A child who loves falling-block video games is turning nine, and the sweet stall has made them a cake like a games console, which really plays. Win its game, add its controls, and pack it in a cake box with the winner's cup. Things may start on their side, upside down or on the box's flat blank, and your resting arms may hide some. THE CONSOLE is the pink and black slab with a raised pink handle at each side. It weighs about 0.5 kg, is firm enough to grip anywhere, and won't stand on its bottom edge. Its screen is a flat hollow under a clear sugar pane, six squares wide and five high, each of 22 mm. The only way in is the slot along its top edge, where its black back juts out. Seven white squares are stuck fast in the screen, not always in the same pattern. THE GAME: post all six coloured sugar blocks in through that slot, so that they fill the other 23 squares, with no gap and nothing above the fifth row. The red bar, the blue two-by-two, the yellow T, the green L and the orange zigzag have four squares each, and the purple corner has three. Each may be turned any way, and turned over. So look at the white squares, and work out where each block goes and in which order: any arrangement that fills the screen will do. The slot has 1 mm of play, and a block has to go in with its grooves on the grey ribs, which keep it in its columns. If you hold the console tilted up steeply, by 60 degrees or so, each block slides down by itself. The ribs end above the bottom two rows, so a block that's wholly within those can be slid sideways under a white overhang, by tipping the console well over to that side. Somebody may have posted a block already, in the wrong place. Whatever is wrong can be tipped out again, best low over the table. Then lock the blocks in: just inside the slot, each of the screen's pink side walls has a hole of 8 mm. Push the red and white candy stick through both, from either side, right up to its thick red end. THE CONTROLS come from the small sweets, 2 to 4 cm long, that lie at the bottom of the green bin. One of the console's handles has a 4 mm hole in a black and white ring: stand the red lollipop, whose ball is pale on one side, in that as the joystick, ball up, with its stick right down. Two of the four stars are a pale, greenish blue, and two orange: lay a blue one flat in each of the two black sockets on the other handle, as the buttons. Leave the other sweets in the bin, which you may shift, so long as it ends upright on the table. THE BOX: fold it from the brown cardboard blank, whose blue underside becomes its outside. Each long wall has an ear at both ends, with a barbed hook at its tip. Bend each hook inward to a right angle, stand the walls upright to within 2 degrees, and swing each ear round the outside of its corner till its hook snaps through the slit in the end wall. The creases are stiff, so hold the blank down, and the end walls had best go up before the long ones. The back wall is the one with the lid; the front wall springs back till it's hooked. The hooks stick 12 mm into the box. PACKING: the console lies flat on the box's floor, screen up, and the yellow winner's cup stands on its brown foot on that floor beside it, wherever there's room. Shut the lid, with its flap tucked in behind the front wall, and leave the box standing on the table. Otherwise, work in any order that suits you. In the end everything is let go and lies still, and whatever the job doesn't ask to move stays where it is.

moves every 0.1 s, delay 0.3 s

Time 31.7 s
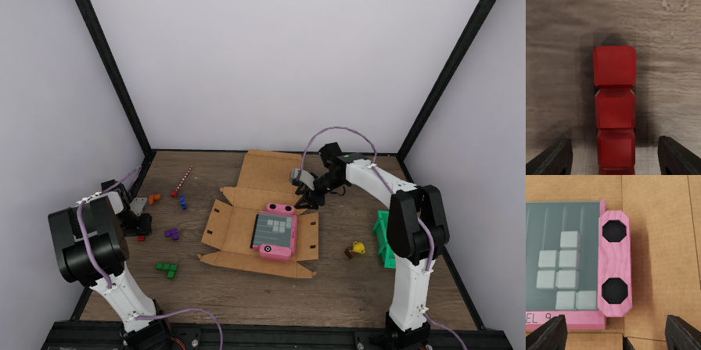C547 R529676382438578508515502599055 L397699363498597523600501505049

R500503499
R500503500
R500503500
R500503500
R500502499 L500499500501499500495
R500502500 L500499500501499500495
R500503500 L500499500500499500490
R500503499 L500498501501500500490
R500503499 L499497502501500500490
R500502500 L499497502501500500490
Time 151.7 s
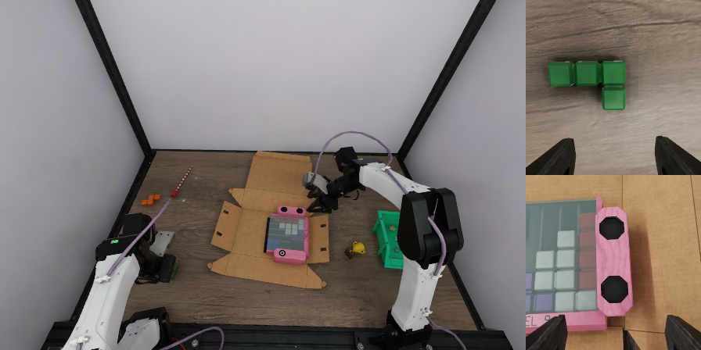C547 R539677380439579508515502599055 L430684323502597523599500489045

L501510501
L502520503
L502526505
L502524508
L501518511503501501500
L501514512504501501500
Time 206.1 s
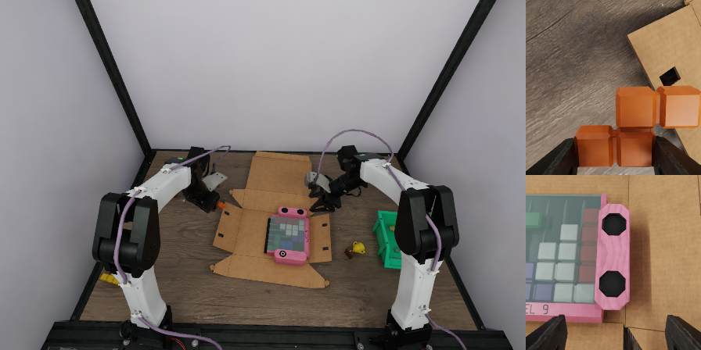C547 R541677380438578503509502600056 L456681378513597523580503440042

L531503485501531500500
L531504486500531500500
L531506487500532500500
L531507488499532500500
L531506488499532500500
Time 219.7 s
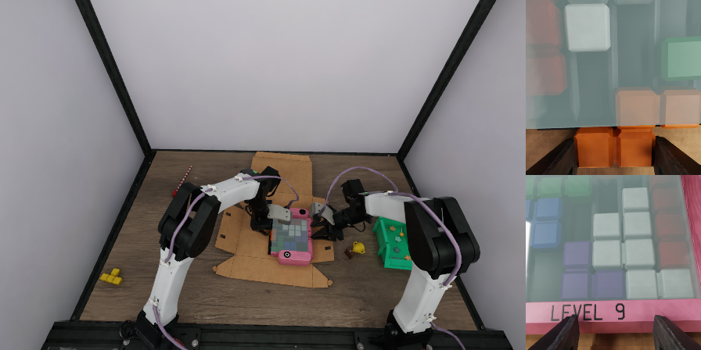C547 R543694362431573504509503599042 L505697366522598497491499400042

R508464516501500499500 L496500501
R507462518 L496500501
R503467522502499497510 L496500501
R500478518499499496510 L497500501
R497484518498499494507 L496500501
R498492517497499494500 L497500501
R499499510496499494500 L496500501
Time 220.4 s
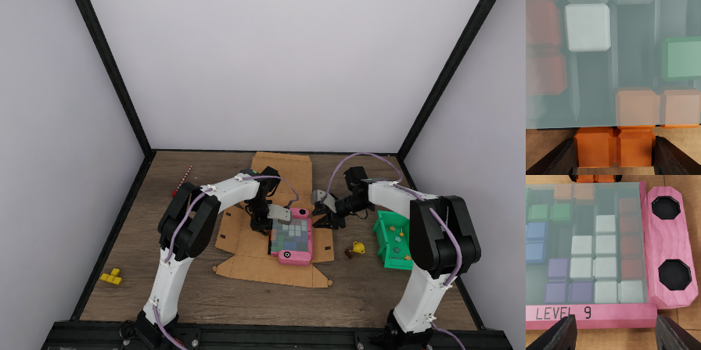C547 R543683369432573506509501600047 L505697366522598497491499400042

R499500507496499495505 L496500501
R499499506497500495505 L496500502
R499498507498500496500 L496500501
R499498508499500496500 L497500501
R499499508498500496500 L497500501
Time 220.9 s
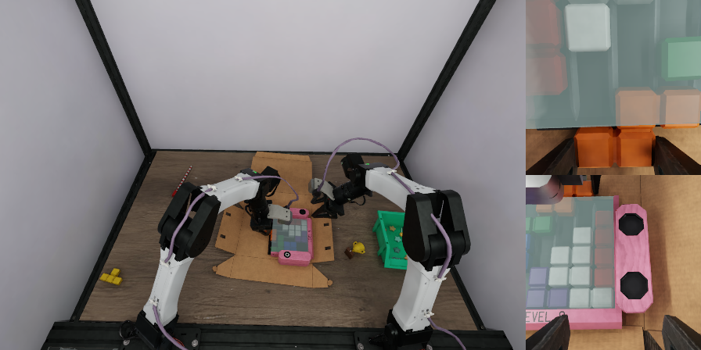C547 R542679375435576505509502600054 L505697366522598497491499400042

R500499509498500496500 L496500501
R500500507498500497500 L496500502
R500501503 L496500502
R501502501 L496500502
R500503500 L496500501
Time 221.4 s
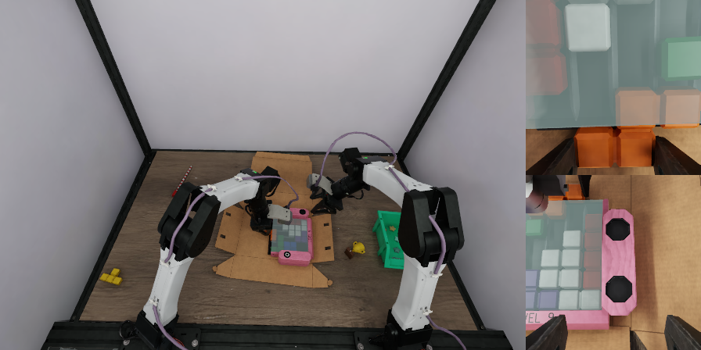C547 R542677379437577504509501600055 L505697366522598497491499400042

R500502501 L496500501
R500502502 L497500501
R500502502 L497500501
R500502502 L497500501
R500502502 L497500501
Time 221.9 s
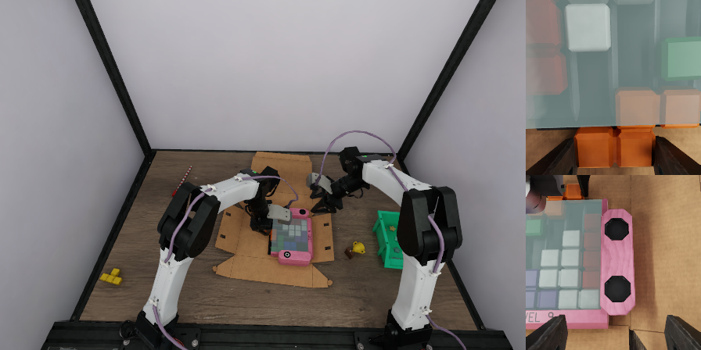C547 R542677379437578504509502600055 L505697366522597497491499400042

R500502502 L497500501
R500502502 L497500501
L497500501
L497500501
L497500501
L497500501
L497500501500501499514
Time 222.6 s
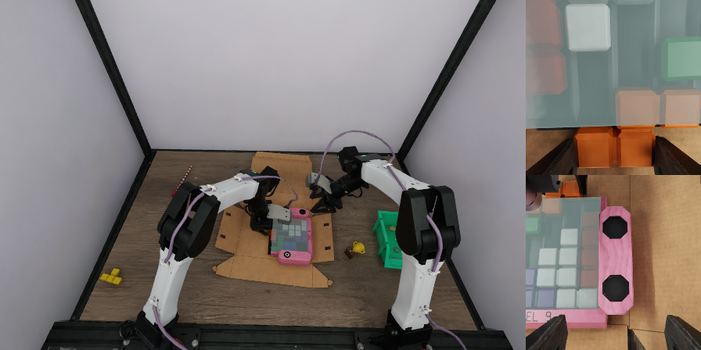C547 R542677379438578503509503600055 L505697366523597497491498400042

L497500501500501499513
L496500501501501500510
L492500502
L490500502501501504500
L490499502501501504500
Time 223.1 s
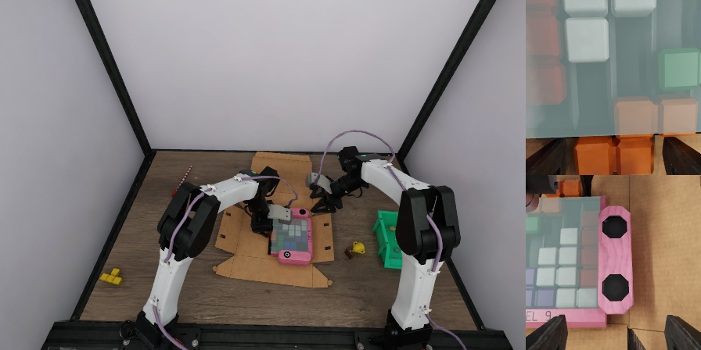C547 R542677379438578503509503600055 L506697365526596495491498400054

L480496502502499504500
L470494502502498505500
L466499502502498505500
L465501503502498505500
L474499505503499504495
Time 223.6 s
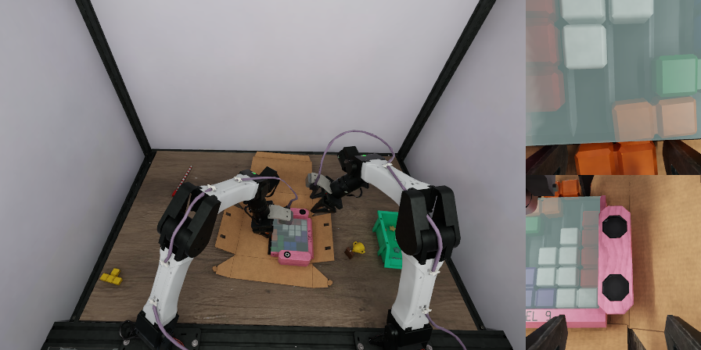C547 R542677379438578503509503600055 L506697365528596495491497400054

L479499504503500505495
L481499503502500506490
L482498501502500507490
L482498501502499507490
L482498500501499507490
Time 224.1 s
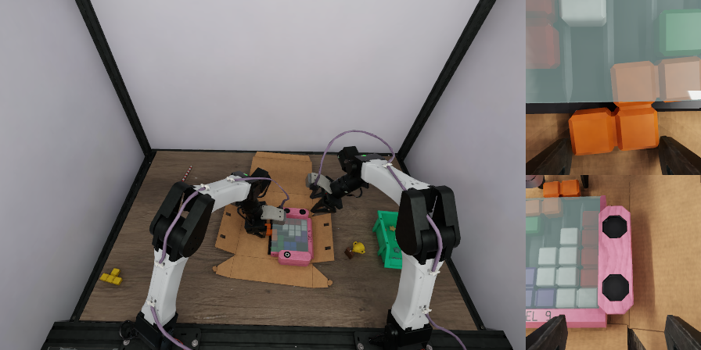C547 R542677379438578503509503600055 L502698365530595495493497400049

L482498500501499507495
L482498500501500507495
L490499499501500507495
L496499498501500507505
L497499498501500507500
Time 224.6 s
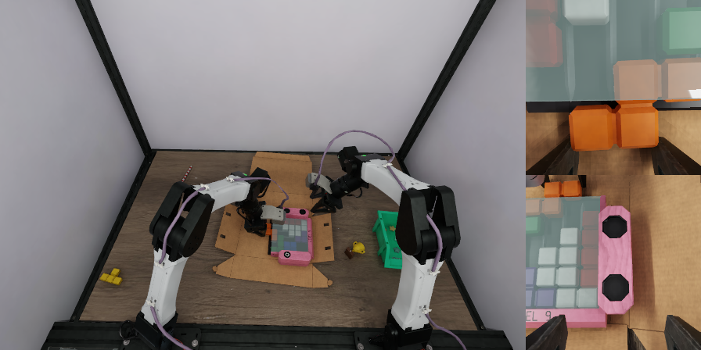C547 R542677379438578503509503600055 L501698365530595496493498400041

L500499499502500507500
L503499500502500507500
L504499500501500507500
L501499500501500507500
L501499500500499507500
L500499500500499507500
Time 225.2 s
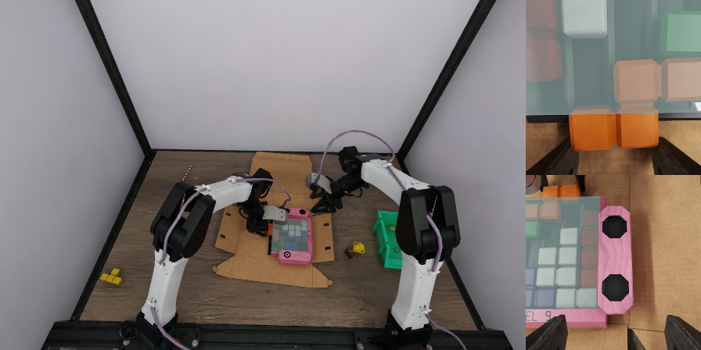C547 R542677379438578503509503600055 L503698365530595497492499400041

L502499500500499506500
L503499500500499506500
L503499501501500505500
L503499501501500505500
L502499501501501504500
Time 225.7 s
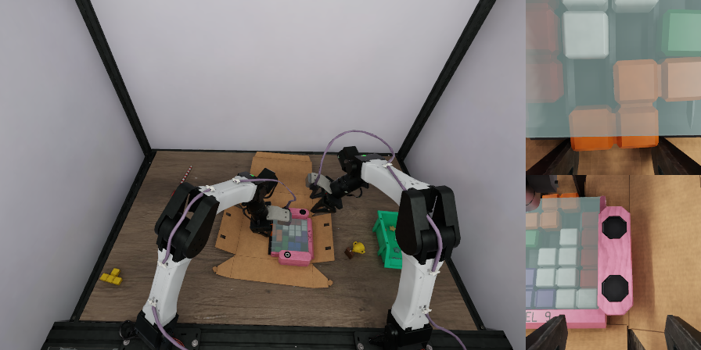C547 R542677379438578503509503600055 L506698365528596497493498400041

L502499501501501504500
L502499501501501504500
L502500501501501504500
L502499501501501503500
L502500501501501503500
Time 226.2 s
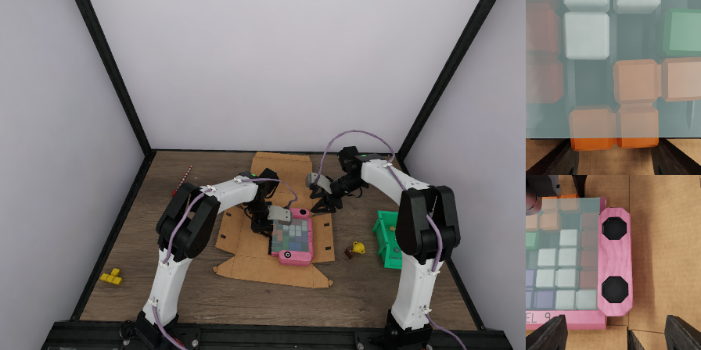C547 R542677379438578503509503600055 L506698365527596497494498400041

L502500501501501503500
L502499501501501503500
L502500501501501503500
L502500501501501503500
L502499501501501503500
L502499501501501503500
L502500501501501503500
L502500501501501503500
L502499501501501503500
L502500501501501503500
L502499501501501503500
L502499501501501503500
L502500501501501503500
L502500501501501503500
L502500501501501503500
L502500501501501503500
L502500501501501503500
L501499501501501503500
L500500501501501503500
L498500501
L497500501
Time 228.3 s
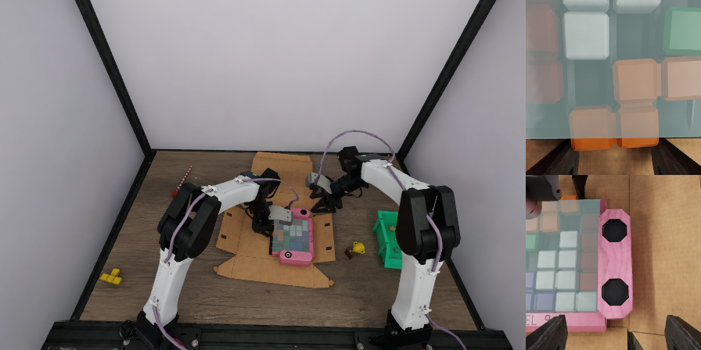C547 R542677379438578503509503600055 L507698365526597496493498400041

L497500501
L497500501
L492487502
L488474503
L475458503501499501500
L463444504
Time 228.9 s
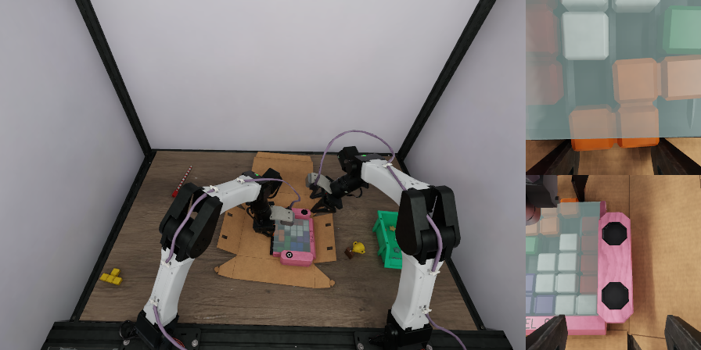C547 R542677379438578503509503600055 L507698365525597497493498400041

L451449498502494500505
L443455493504489500505
L441469487503486501500
L500500500500500500505
L500500500500500500505
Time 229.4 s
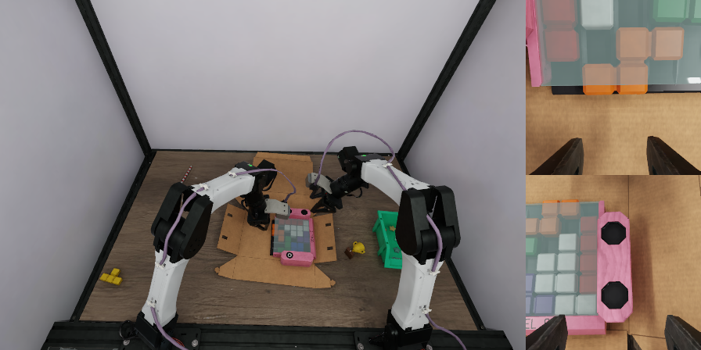C547 R542677379438578503509503600055 L501687366524597498495499400035

L506503505
L491501495499499501505
L486495498
L486495498500497500505
L486495498500497500505
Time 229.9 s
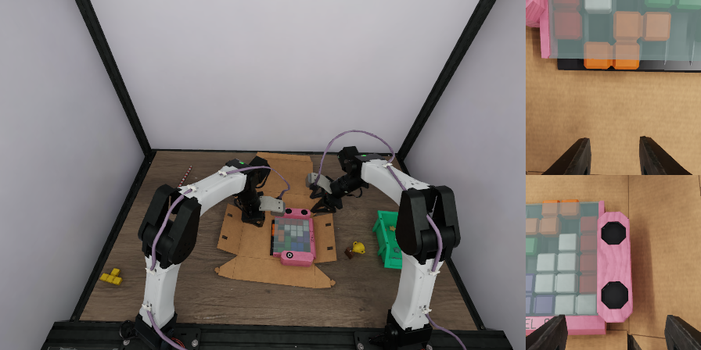C547 R542677379438578503509503600055 L499684365525597500496501400027

L486495498
L487494499500497500505
L487494499
L488493500501498500505
L491494499501498500505
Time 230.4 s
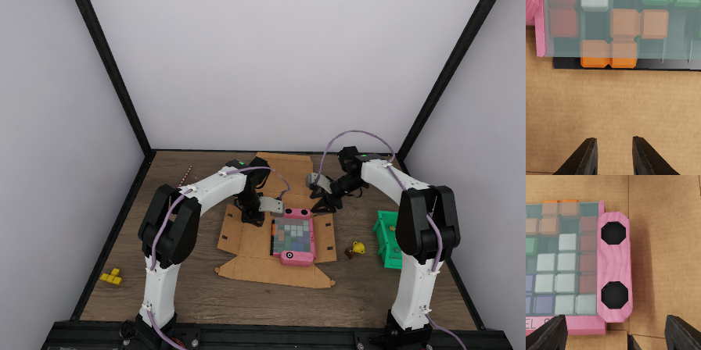C547 R542677379438578503509503600055 L498685364525597499497500400019

L491494499
L491494499501498500505
L492494499
L492494499501498500505
L492494500501498500505
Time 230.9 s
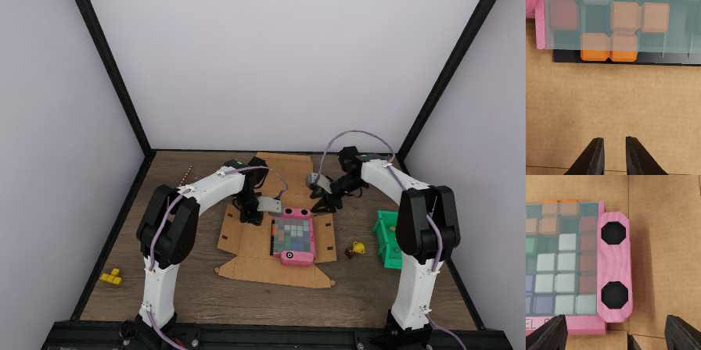C547 R542677379438578503509503600055 L497685364525597499497500400011

L492494500
L492494500
L492494500501498500514
L492494500
L493495500501499500496
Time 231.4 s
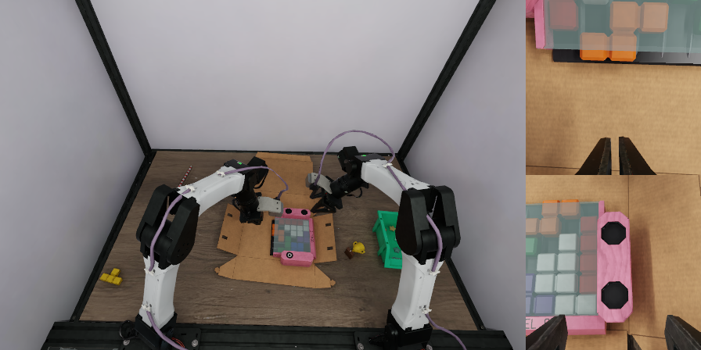C547 R542677379438578503509503600055 L497684364525597499497500400004

L494497500500499500491
L497500499500500500495
L498502499499500501505
L498502498
L499501499
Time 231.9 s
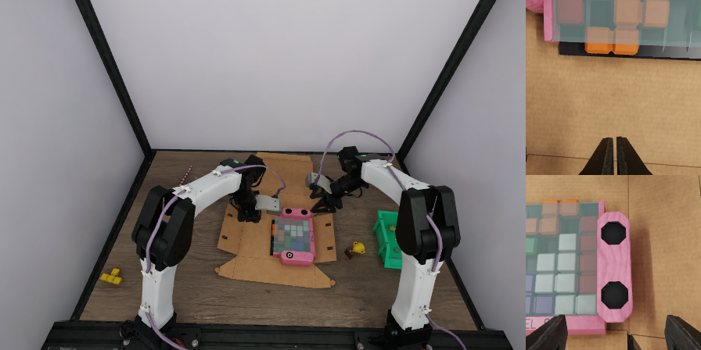C547 R542677379438578503509503600055 L496682364526597501499501400003

hold
L485501494500495501505
L471500489501491502505
L459499485501486502506
L456495489504484502500
L457495493506483502500
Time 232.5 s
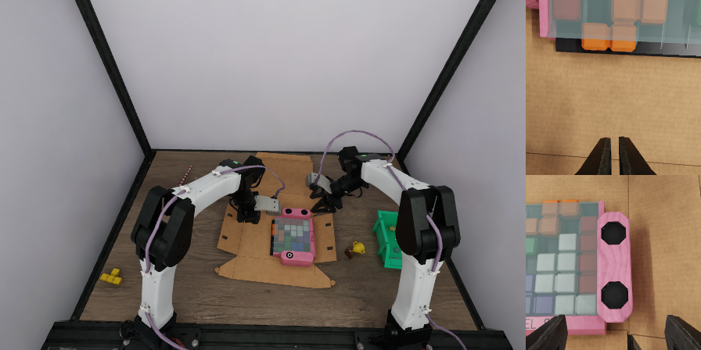C547 R542677379438578503509503600055 L494683363525597500500500400005

L469500497505488502500
L468502497504488503500
L467502497504487503500
L459503492503485503500
L466501494503487503500
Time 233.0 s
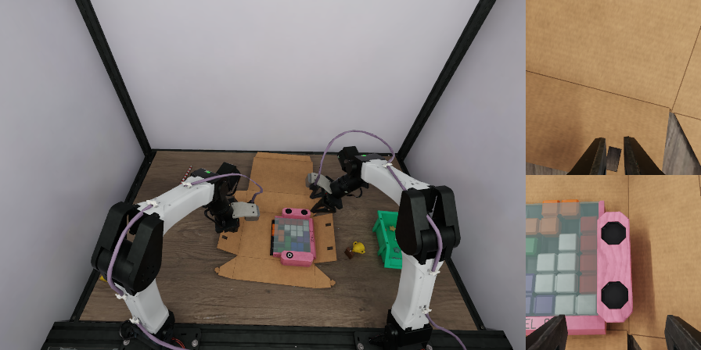C547 R542677379438578503509503600055 L477681356523597506518502402010

L466499495504487503507
L465501494503487503507
L458504490502485504500
L465503494502487503500
L466502493503488504500
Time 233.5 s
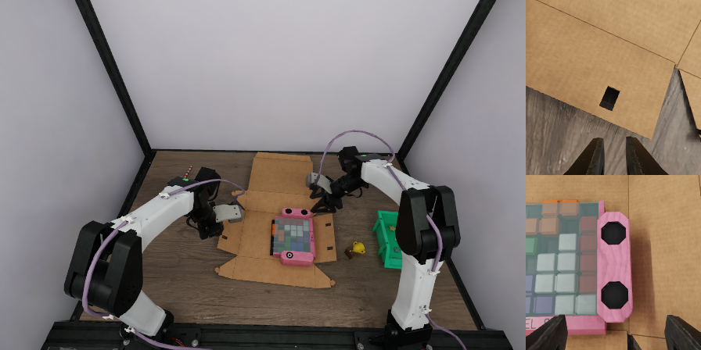C547 R542677379438578503509503600055 L464680352520597512533505406014

L464503491502488504500
L457504488501486504500
L464502492501488503500
L465502491501489504507
L464504487500489504507
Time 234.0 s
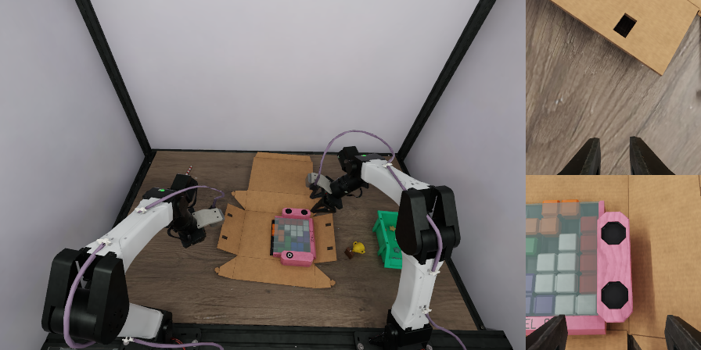C547 R542677379438578503509503600055 L450680347516597519549509414016

L457505483499487504505
L465504486499491504500
L465504486498492504500
L465505484498492504500
L457505481497489504500
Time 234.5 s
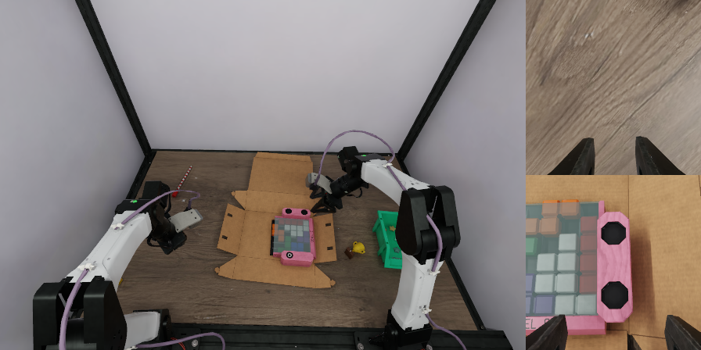C547 R542677379438578503509503600055 L436678343510596526566513426023

L466505484498492503500
L467504484498493503507
L466505483497493503507
L460504481498490502505
L469504486498493502500
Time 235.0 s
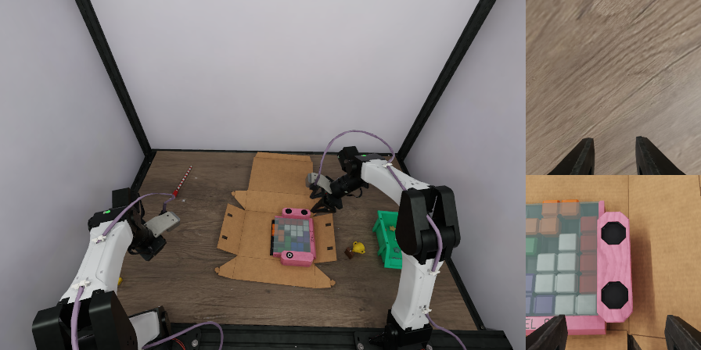C547 R542677379438578503509503600055 L421677339502596529577517439024

L470504486498494501500
L469504486499493501500
L461503484499490501500
L469503488499493500500
L470503492500494500507
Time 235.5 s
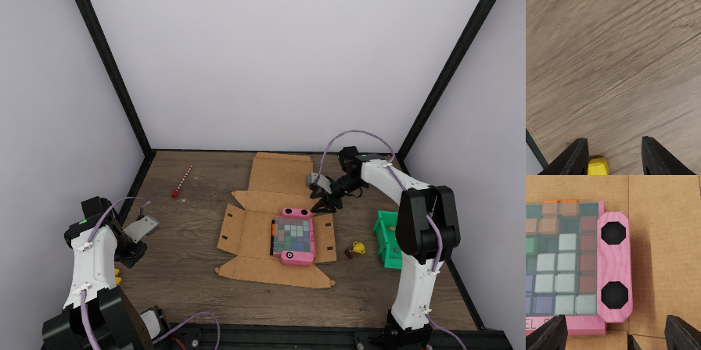C547 R542677379438578503509503600055 L408677333495595530585520452030

L470501496501495501507
L466499496502494501505
L466497499502495503500
L470495503503497503500
L477500506503499503500
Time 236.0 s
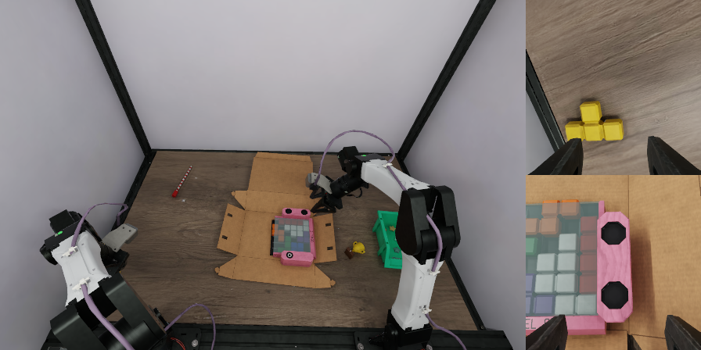C547 R542677379438578503509503600055 L396678326490596527592519466037

L482504507502501502500
L486507508502502502500
L488509507
L490511506
L492514504501501500500
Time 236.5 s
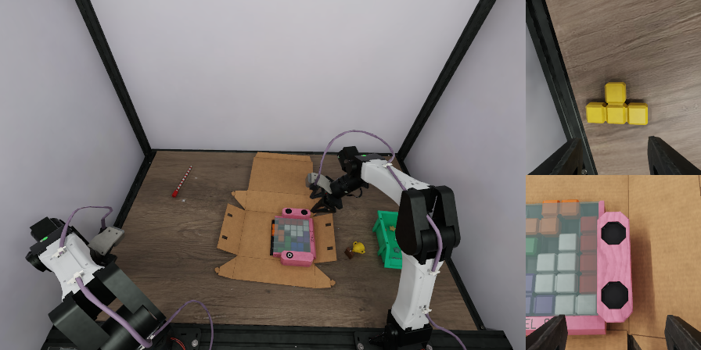C547 R542677379438579503509503600055 L389678324487595528594520473037

L494517503
L494514503
L495510504
L495507505
L496507504
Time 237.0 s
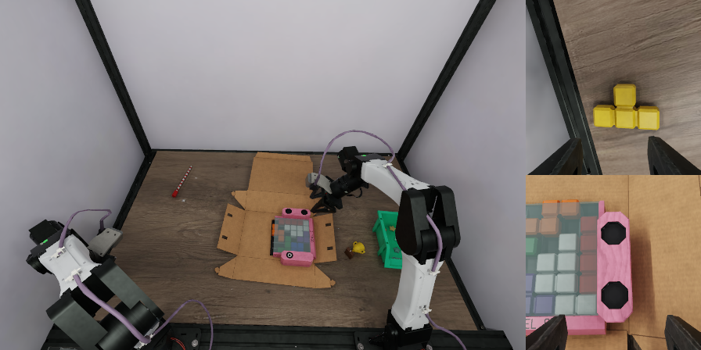C547 R542677379438579503509503600055 L387681324486595529594522474037

L497507504
L497507503
L498507503
L498507503
L498507503
L498507503
L498507503
L498506503
L498504502
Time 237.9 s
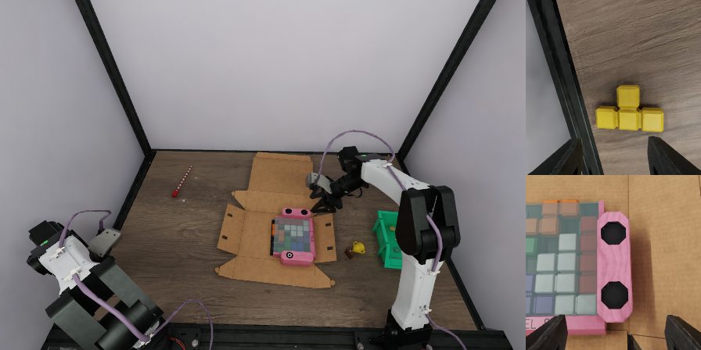C547 R542677379438579503509503600055 L386681325485594530594523475037

L499502501
hold
hold
hold
L503513502499499500500
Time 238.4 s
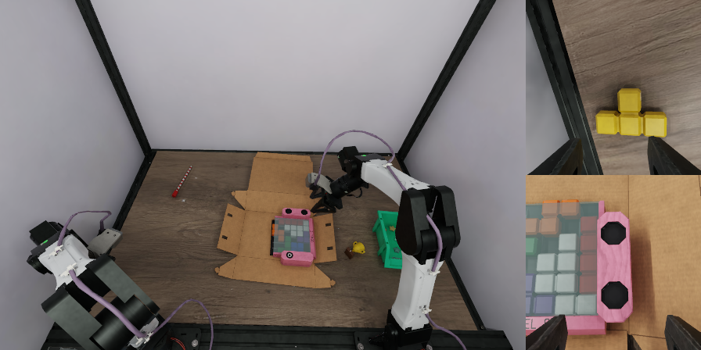C547 R542677379438579503509503600055 L386683325486595529594522473037

L505523503499498500500
L505523503
L501521505500497501500
L496515507501496503500
L495516507500496503500
L496515505500496502500
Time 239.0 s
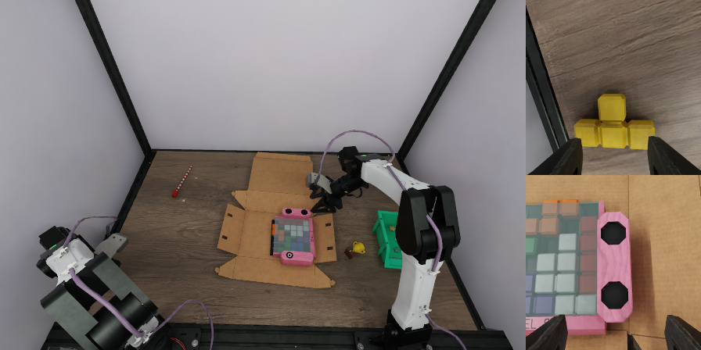C547 R542677379438579503509503600055 L388689325489595528594519473037

L495510504499496502500
L494507504500496503500
L494506504499497503500
L495508504499497502500
L496509503499498501500
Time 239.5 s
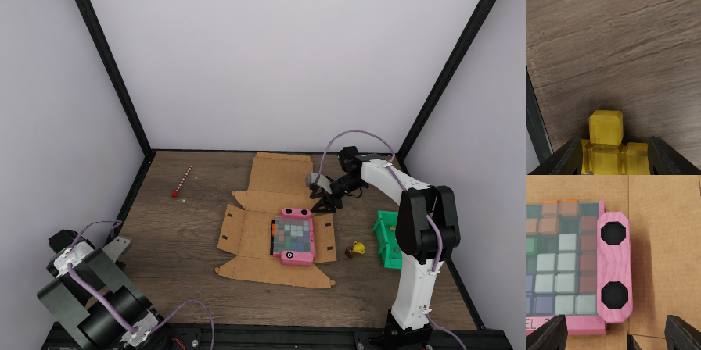C547 R542677379438579503509503600055 L388695326488595529595520474037

L496509503
L497506502
L497503502
L498501502
hold
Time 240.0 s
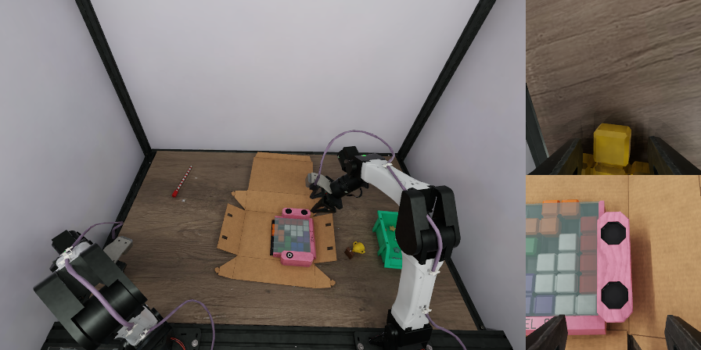C547 R542677379438579503509503600055 L387698327487595529595521475037

hold
hold
hold
hold
hold
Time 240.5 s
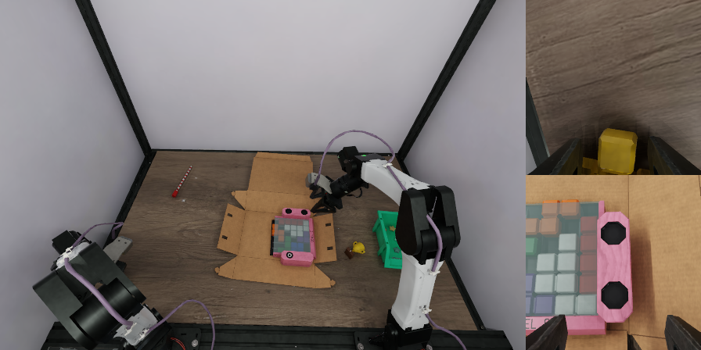C547 R542677379438579503509503600055 L387698328486594530594521475037

hold
L499500499499499501495
L499500499499499501495
L499500499499500501490
L499500499499500501490
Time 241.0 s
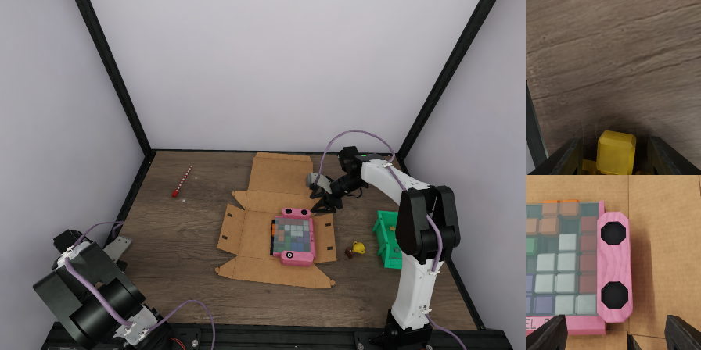C547 R542677379438579503509503600055 L387698328486595529595521477036

L499500499499500501490
L500500499499500501490
L500500499500500500490
L500500499500500500490
L500500499500500500495
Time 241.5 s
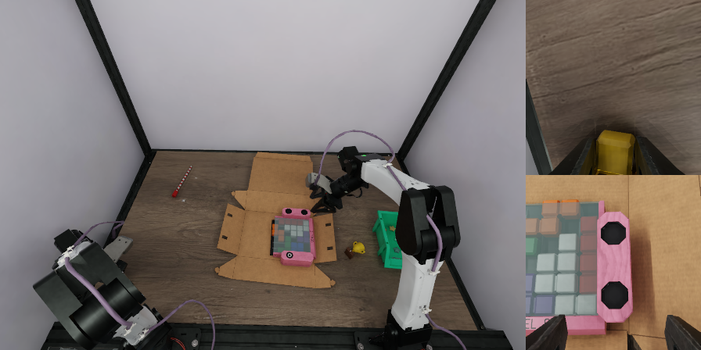C547 R542677379438579503509503600055 L387698328485595528595522477022

L500500500500500500495
L505490501499501500495
L509480502499503499505
L518479506498509496500
L523479511497514494500
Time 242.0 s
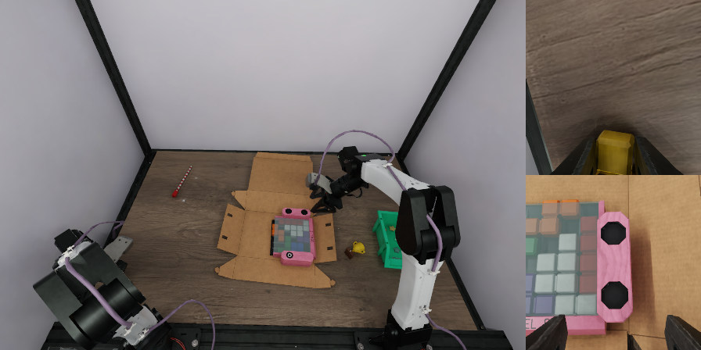C547 R542677379438579503509503600055 L387698328485595528595522477022

L525484515496519492500
L530489516496522490500
L532494515495524488500
L534495514495524488500
L532497515496524488500
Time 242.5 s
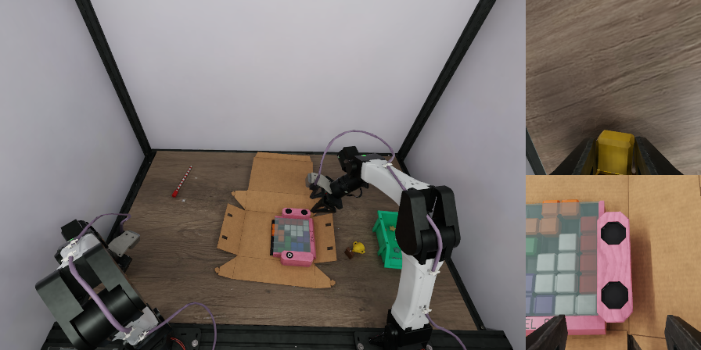C547 R542677379438579503509503600055 L393695331493596526592517465022

L530499514497523489500
L521506509498517491500
L514510505499511494500
L507506503501506496500
L507504501501504496500
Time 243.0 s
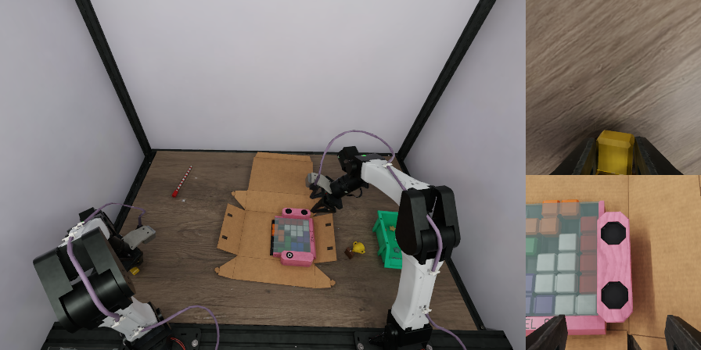C547 R542677379438579503509503600055 L403697337510598519581503442022

L507503500500504496500
L507503500500504497540
L507502500500504497540
L507502500501503497540
L506499500501503497527
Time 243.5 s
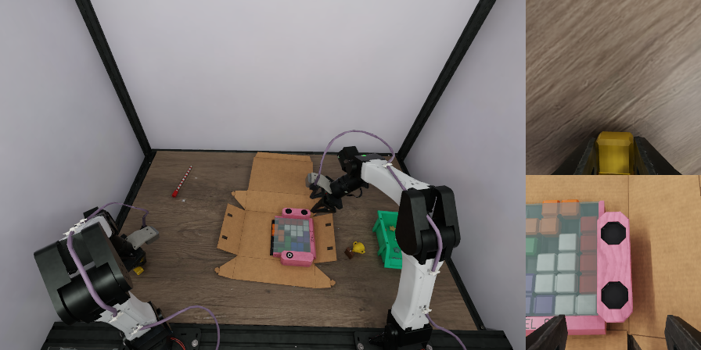C547 R542677379438579503509503600055 L404698337512598517579501438026

L505499500501503497522
L505498500501503497510
L505498500501503497500
L505498500501503497500
L505498500501503497500
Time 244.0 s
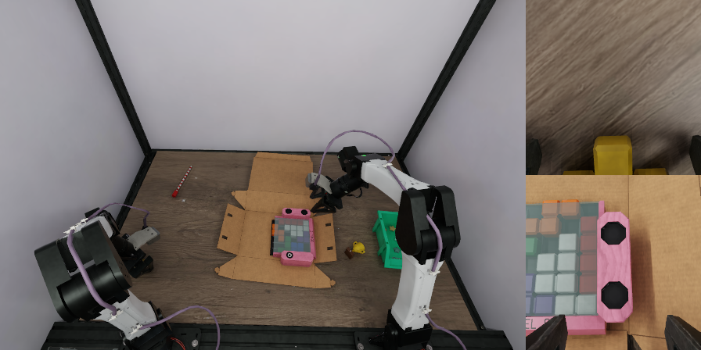C547 R542677379438579503509503600055 L405699337513598517578500438085

L502497496501503498500
L499497493501502498500
L498496491501502497500
L497496490501502497500
L498497490501502497500
L500498491501503497500
L500499491501503497500
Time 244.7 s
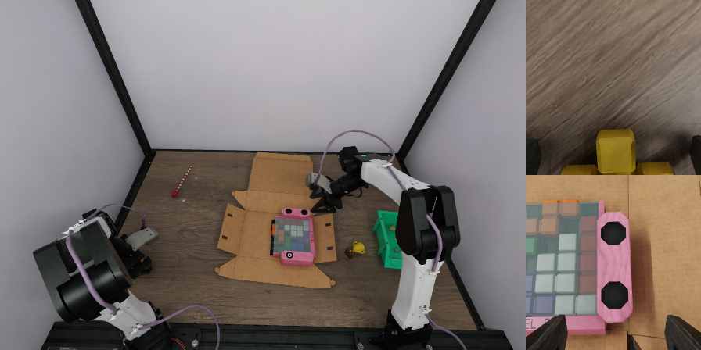C547 R542677379438579503509503600055 L403699336513598517578501438085

L501500491500503497500
L502500492500503497500
L504499494500502497500
L505499495500502497500
L505499495500502497500
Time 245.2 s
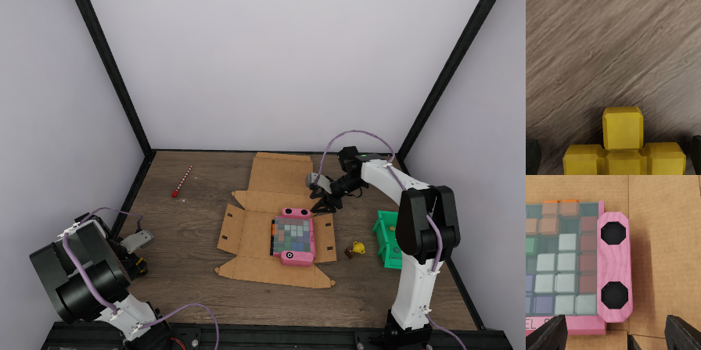C547 R542677379438579503509503600055 L401699334513598518578502437085

L505499496500502497500
L505498496500502497500
L505498496500502497500
L505498496500502497500
L505498496500502497500
L505498496500501497500
L505498496500501497500
L505499496
L504499497
